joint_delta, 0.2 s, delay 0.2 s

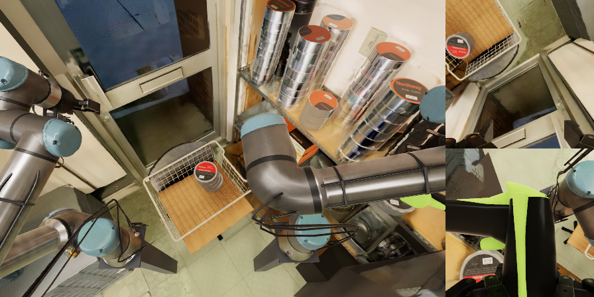R joints 2 -117 99 -69 -96 -65, 116 -620 293, -10 5 -99, 39 92 1, 57. L joints 72 -125 112 -103 -82 -15, 378 418 305, 46 1 -89, 1 100 2, 88. Camera -162 -43 889, 54 -2 -84, -3 -100 0

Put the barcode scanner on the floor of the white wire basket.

R495493494509500502461
